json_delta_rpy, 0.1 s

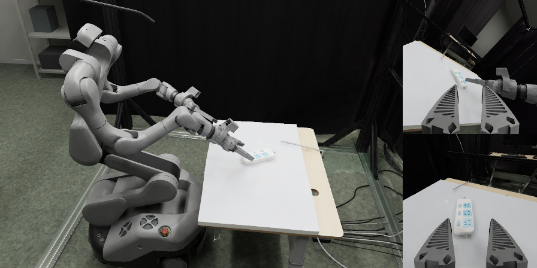R 537 -13 83, 73 26 -63, 35 -94 1, 110. L 363 151 157, 82 -53 -21, -29 -70 65, 69. Base. Camera 402 -1325 1075, -5 82 -56, 100 7 0

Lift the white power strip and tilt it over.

{"right": {"position": {"x": 5.9, "y": 3.7, "z": 0.4}, "rotation": {"roll": -0.1, "pitch": 0.1, "yaw": 0.3}}, "left": {"position": {"x": 3.3, "y": -1.1, "z": -0.6}, "rotation": {"roll": -0.3, "pitch": -0.1, "yaw": -0.3}}}
